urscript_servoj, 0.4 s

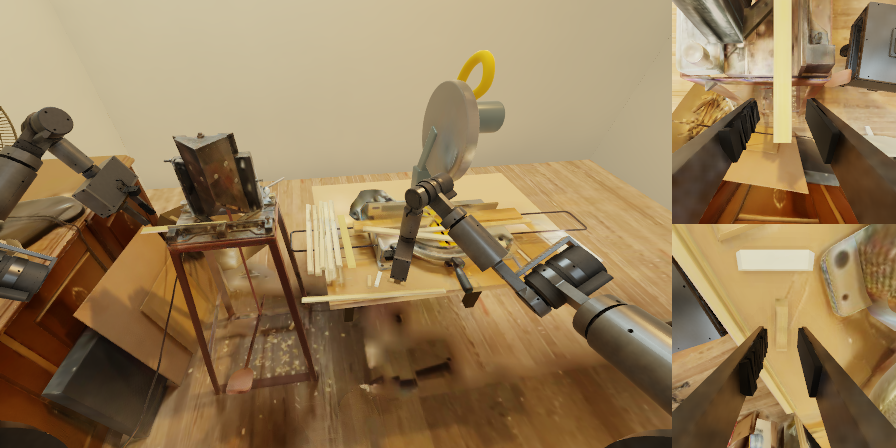R joints 160 -77 -134 -50 41 110 -33, 624 -194 33, 1 -1 -100, 95 -32 1, 26. L joints 11 43 -44 -54 -77 104 61, 713 560 190, 6 -42 -91, -99 -15 0, 42. Torso joints 0. Base. Camera 60 -3 747, 75 0 -66, 1 -100 0
servoj([2.7949, -1.3488, -2.3424, -0.8663, 0.7111, 1.9150, -0.5838]) # right
rq_move(185) # right
servoj([0.1997, 0.7588, -0.7752, -0.9398, -1.3372, 1.8189, 1.0680]) # left
rq_move(144) # left
set_torso([0.000])
set_base([0.000, 0.000, 0.0000])

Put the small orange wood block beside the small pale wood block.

servoj([2.8006, -1.3543, -2.2949, -0.9049, 0.6864, 1.9754, -0.5838]) # right
rq_move(142) # left
set_base([0.000, 0.000, 0.0006])
